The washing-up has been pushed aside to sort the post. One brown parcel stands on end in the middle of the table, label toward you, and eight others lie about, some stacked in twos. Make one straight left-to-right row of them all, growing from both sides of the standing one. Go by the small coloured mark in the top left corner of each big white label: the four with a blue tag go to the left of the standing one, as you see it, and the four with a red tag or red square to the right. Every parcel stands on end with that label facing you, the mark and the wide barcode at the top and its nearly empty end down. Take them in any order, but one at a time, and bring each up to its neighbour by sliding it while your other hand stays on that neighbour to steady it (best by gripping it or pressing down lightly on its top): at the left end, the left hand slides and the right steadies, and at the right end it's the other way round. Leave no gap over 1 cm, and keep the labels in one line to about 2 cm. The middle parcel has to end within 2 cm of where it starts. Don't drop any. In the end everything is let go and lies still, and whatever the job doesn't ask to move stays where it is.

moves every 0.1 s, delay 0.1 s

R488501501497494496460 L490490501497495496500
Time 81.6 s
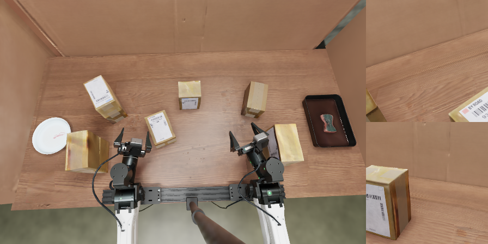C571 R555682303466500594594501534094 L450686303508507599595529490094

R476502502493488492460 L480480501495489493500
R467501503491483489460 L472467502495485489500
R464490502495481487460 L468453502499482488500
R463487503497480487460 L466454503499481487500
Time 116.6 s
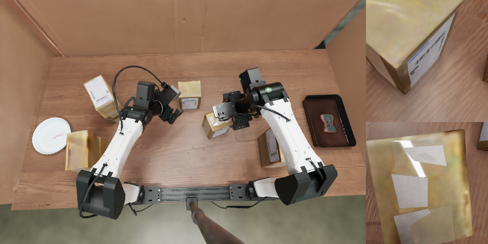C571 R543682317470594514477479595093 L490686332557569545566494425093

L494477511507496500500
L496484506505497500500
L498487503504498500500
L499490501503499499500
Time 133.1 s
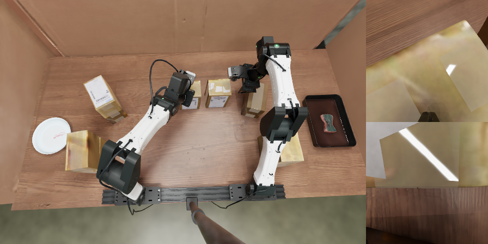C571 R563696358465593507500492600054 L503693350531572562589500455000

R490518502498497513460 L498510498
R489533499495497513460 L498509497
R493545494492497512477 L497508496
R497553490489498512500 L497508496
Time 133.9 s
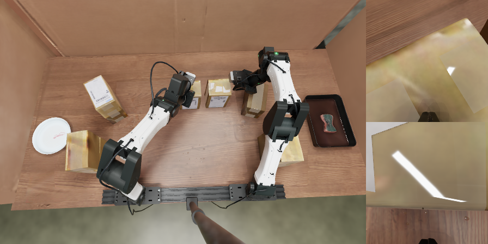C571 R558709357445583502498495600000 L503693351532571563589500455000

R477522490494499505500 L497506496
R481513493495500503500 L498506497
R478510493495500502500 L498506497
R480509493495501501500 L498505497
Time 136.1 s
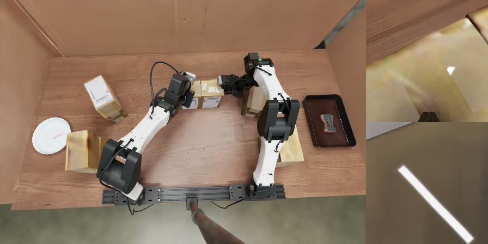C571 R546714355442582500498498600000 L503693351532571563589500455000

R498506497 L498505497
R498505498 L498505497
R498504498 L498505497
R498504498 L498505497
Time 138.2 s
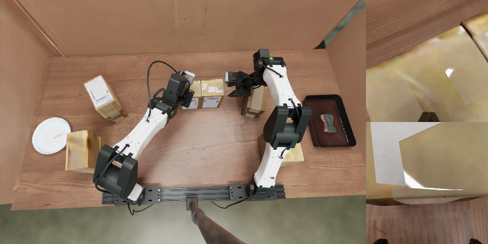C571 R552699353445583512507490599068 L503689349532569565589500455000

R516457491509512495526 L498445497507500497500
R513457488510513496510 L498433497508499496500
R510457487510513496500 L500423501510499495500
R505459484510513498500 L500424500510499495500
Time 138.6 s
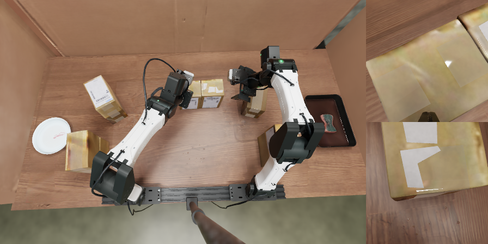C571 R553685349450582526516479596093 L501680345531571563589500455000

R501461483511513499500 L499426499510500495500
R491468480510512502500 L499429498509500495500
R485472478509511504500 L498429496509500495500
R479482479506509507500 L498429495509500495500
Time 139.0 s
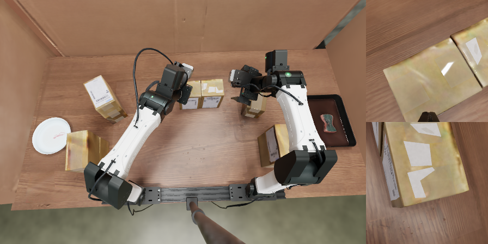C571 R549673342451576542525466591093 L499667343531571563589501455000

R475490480505508508500 L498429494509500495500
R472499482502506509500 L498429493509500495500
R470504483500504510500 L498431493509500495500
R471507486499503510500 L498437493509500495500
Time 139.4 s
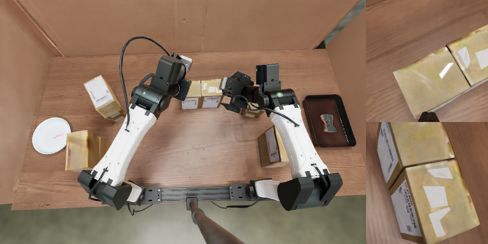C571 R537672336444568548529462588093 L498652340531570564589501455000

R470510487497502510500 L497444495509500495500
R469511487497502510500 L499460498507500496500
R468510488497501511500 L501471501506500496500
R468510488496501510500 L501479502505500497500
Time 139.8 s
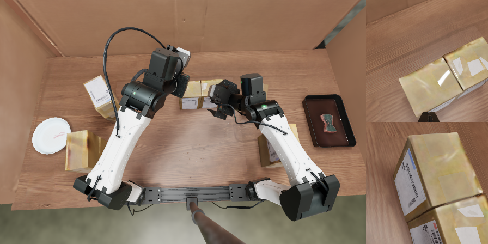C571 R524677331436562546530465589093 L497642338533567566589501455000

R469511488496501510500 L501482502505500497500
R468511489496502509500 L501482502505500497500
R469512490495503509500 L501482502505500497500
R468510493496504509500 L501483502504500498500
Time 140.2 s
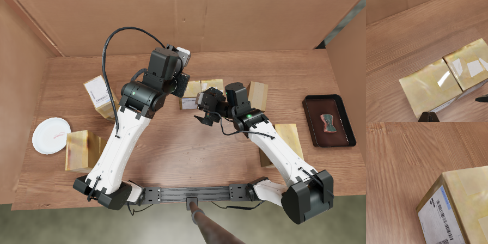C571 R510680326428554542530470590093 L497641338533566567590501455000

R469513495495506508500 L501488501503500498500
R469515498495508507500 L501495501
R469518500494509507500
R469516503494511507500
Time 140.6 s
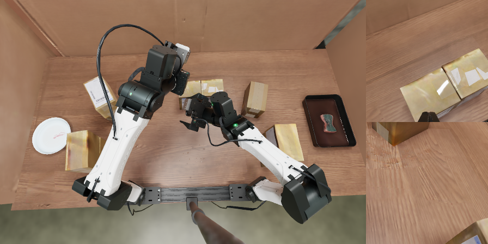C571 R496682321421545541532473591093 L497638339534564569590500456000

R468514505495512508500
R469512507495513508500
R469512508495514508500
R469511510496515509500
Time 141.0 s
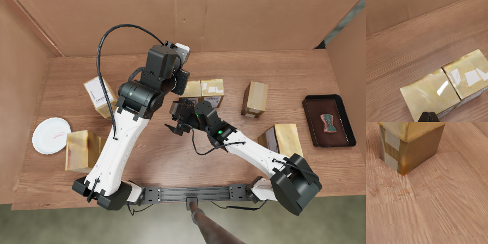C571 R481683319417536543538479590093 L497637339534564569590500456000

R469509512497515509500
R469508513497516509500
R467504515499517510500
R465497518501517511500
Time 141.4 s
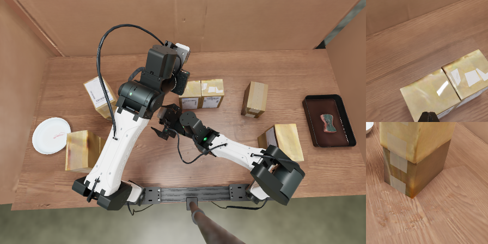C571 R468687316417529549546485587093 L497637339534564569590500456000

R464493519502517512500
R464493520502518513500
R464496518502518513500
R465501517502518512500
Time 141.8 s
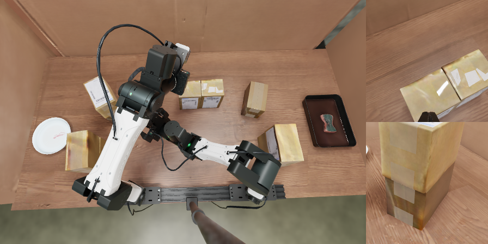C571 R453687316419517556555490583093 L497637339534564569590500456000

R466504517501519512500
R468505517501519512500
R482501518501516509500
R486501520501514507500
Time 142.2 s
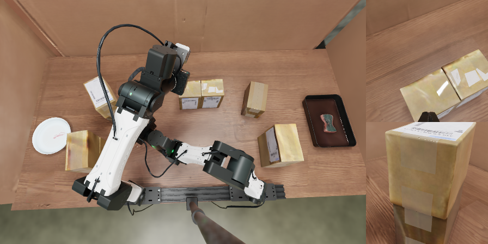C571 R440691314424508564564495577093 L497637339534564569590500456000

R486498522502513507500
R483499521502512507500
R485503517501511505500
R489502516501510505500
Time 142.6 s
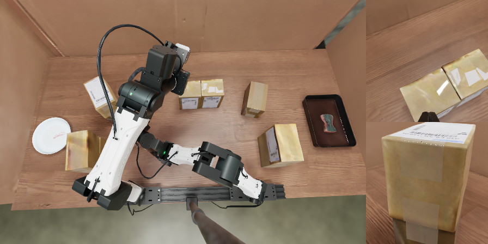C571 R434692316428504569569498573093 L497638339534564569590500456000

R495499516501509504500
R497497518501508503500
R497496519501507503500
R495497519501506502500
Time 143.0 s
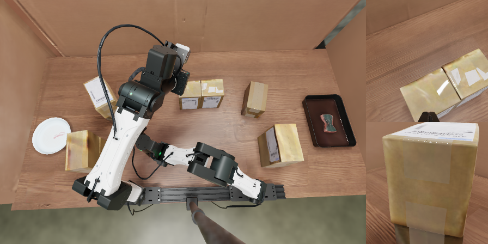C571 R431692317429502571571499571093 L497638339534564569590500456000

R496500520500506501500
R496501520500506501500
R498500520500506501500
R500500519500506501500
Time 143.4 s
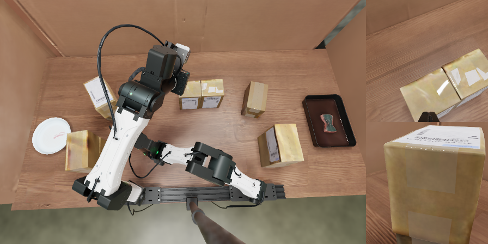C571 R429692318429502571571499571093 L497638339534564569590500456000

R503500518500506501500
R504500518501506502500
R504501517501506501500
R504501517500506501500
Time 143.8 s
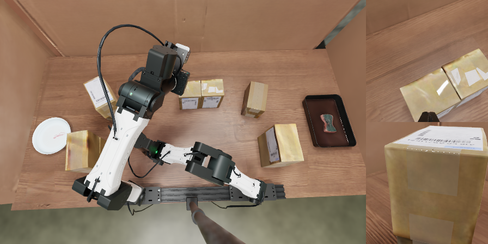C571 R428692319430502571571499570093 L497638339534564569590500456000

R503500513500505501500
R503498511500504501500
R504500509
R503501506
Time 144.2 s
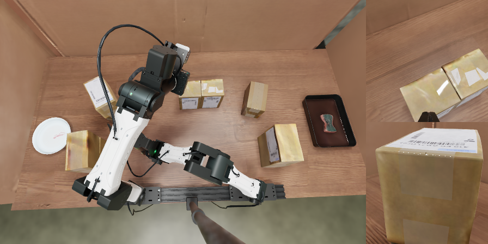C571 R429691321432501573573500568093 L497638339534564569590500456000

R502502503
hold
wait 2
R497500501
R494500502
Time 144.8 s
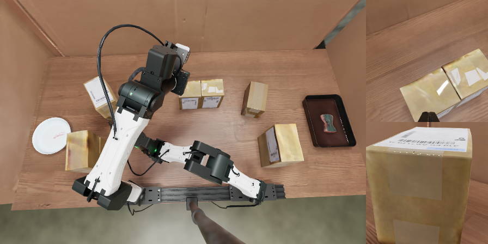C571 R429692322433501574574500567093 L497638339534564569590500456000

R492499503
R492498503
R494498502
R494498502500501500500
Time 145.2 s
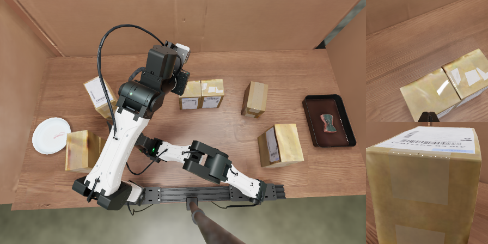C571 R427692323433501574574500567093 L497638339534564569590500456000

R493499503
R493499503
R493499502
R494499503
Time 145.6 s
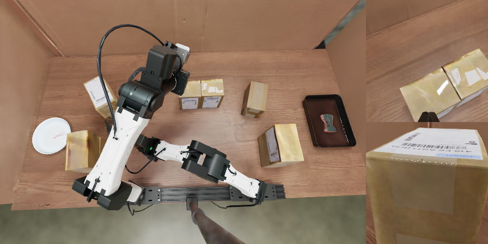C571 R424692324434502575575500566093 L497638339534564569590500456000

R494499505
R495499506
R495500507
R496500507500501500500
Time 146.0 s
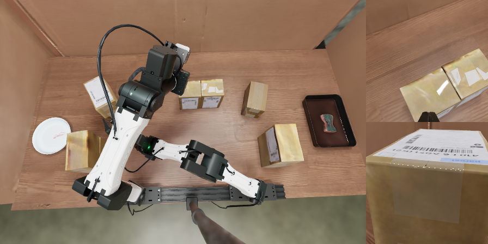C571 R422692326434502575575500566093 L497638339534564569590500456000

R494500505
R493499504
R493499504
R493500504
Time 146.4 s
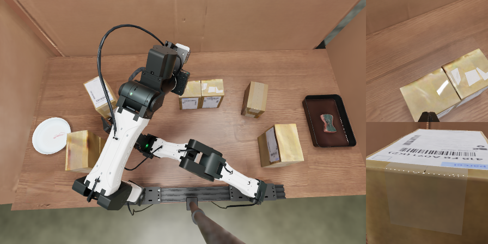C571 R420692328435502576576500566093 L497638339534564569590500456000

R493500505
R493500506
R493500506
R495499504
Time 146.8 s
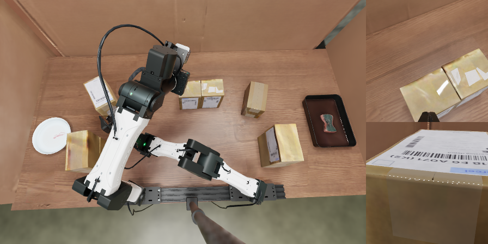C571 R418692329435502576576499565093 L497638339534564569590500456000

R497499504
R497500505
R497500505
R498500504
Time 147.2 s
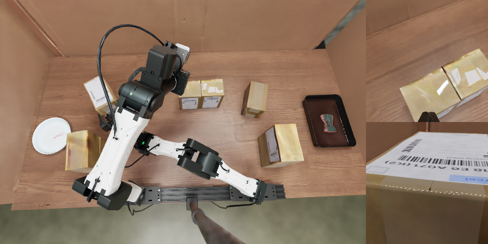C571 R417692331435502576576500565093 L497638339534564569590500456000

R498500501
hold
R498500499
R498501499
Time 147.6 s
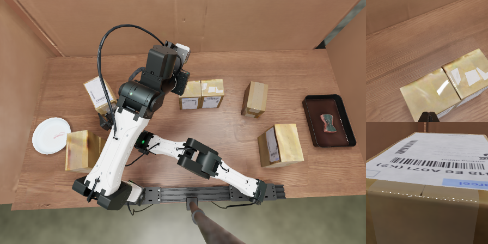C571 R417692332436502577577500564093 L497638339534564569590500456000

R498501498
R498500499
hold
hold
hold
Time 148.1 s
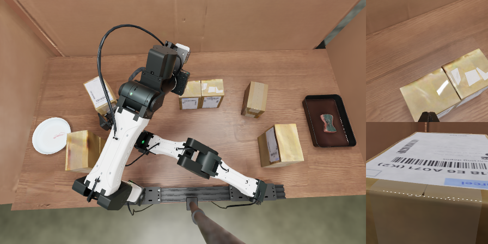C571 R417692332435502576576500565093 L497638339534564569590500456000

hold
hold
R498501505500507500500
R496500511501514500500
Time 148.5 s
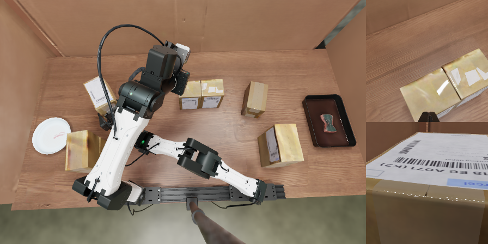C571 R416692332435502576576500565093 L497638339534564569590500456000

R496500514501519501500
R498500514501523502500
R496499515502517503500
R494497514502511504500
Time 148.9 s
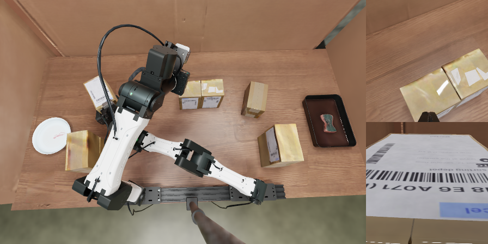C571 R414692340450501587587499550093 L497638339534564569590500456000

R494498512502506503500
R497498506502504502500
R499498500
R501498499
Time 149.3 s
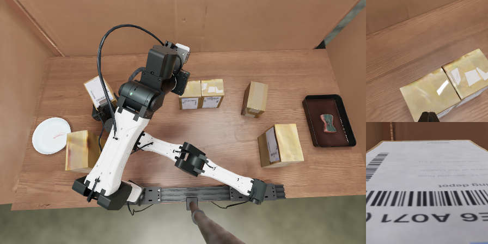C571 R411693342453498588588501547093 L497638339534564569590500456000

R502497499
R502498498500502500475
R502500498500502500475
R501500498500501499485
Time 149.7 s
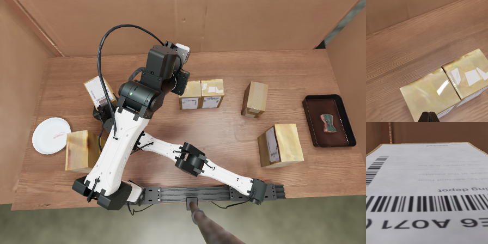C571 R411692342454498589589502546083 L497638339534564569590500456000

R501500498500501499486
R500500498500500500486
R501500499500501499486
R502493499500501500490
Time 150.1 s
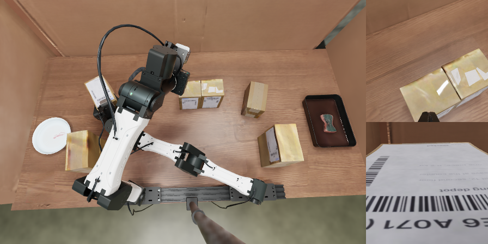C571 R412692342454497589589502546083 L497638339534564569590500456000

R503486498501501501490
R503480499
R502474499502500502490
R501474499502500503490
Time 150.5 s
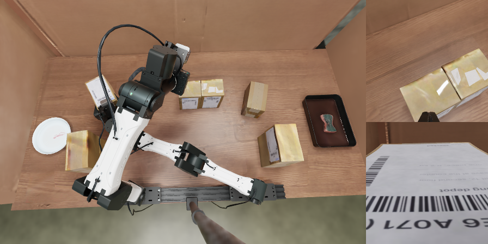C571 R412692342455497589589502545083 L497638339534564569590500456000

R500475499502500503490
R500475499502500503490
R500475499502500503490
R500475499502500503490
R500475499502500503490
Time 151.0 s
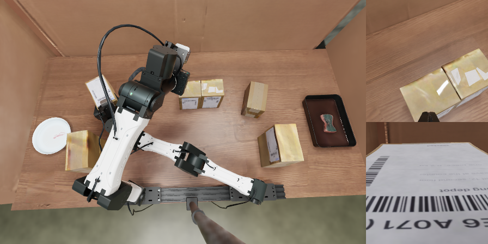C571 R413692342455498589589501545082 L497638339534564569590500456000

R500475499502500503490
R500476499502499504490
R499477498502499505490
R499480498502499505490
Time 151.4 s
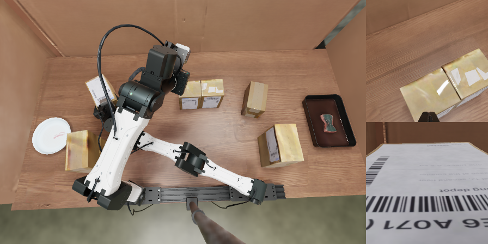C571 R413690343456498590590500544082 L497638339534564569590500456000

R499483498501499504490
R499489498
R499493499
R498498499
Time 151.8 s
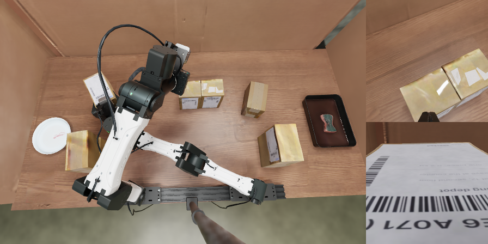C571 R413686343456495590590502544082 L497638339534564569590500456000

R498502499
R498506499
R498510499
R499511499
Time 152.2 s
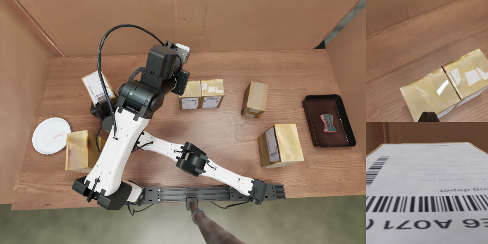C571 R413683343456494590590504544082 L497638339534564569590500456000

R499510499
R499510500
R499510500
R499510499
R499510499
R499508500
R499503499
hold
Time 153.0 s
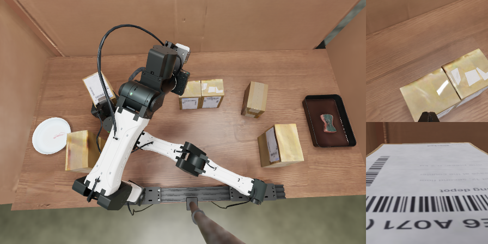C571 R413685343456495589589503545082 L497638339534564569590500456000

hold
L486500496499499501500
L473500491497497502500
L462500486496496502500
L456493484498495501500
L456488481499496501500
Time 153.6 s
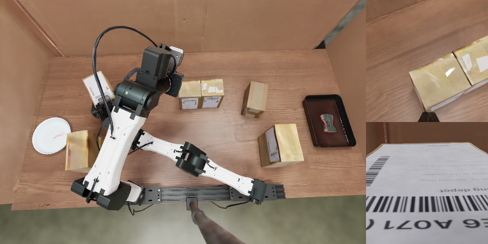C571 R413685342456495589589503545083 L488642337528570566592500461000

L458489479499497501500
L459492480499497501500
L459494480499496501500
L460494480499496501500
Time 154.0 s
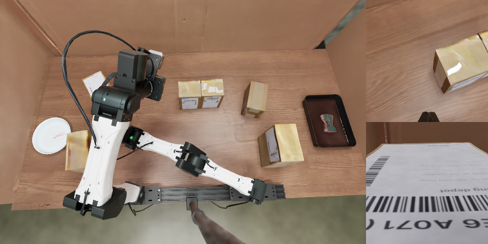C571 R413685342455495589589503545082 L474641332522573564595500467000

L460495480500496502500
L461495480500495502500
L461496479499495502500
L461497479500494502500
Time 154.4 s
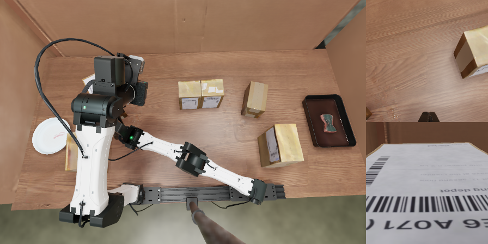C571 R413685342455495589589503545082 L460641327515576563597501476000

L461498479500494502500
L462498478499494503500
L463498478499493503500
L464498478500493503500
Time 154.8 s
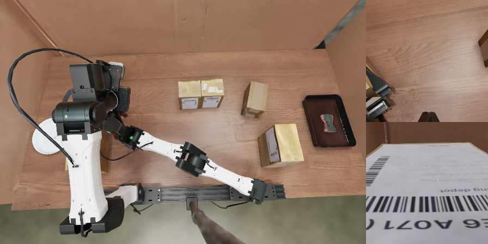C571 R413685342455495589589503545082 L446643322507578562599503486000

L464499477500492503500
L467499477500493502500
L472499479500494502500
L478499482499496502500
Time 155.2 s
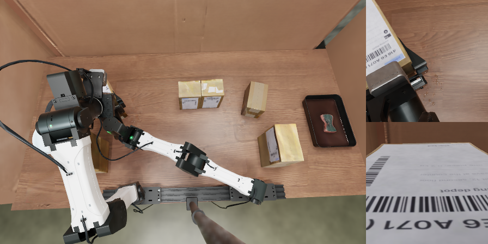C571 R413685342455495589589503545082 L434644317498579561600505498000

L488498487
L490498488501499501500
L491498488501498501500
L490498488
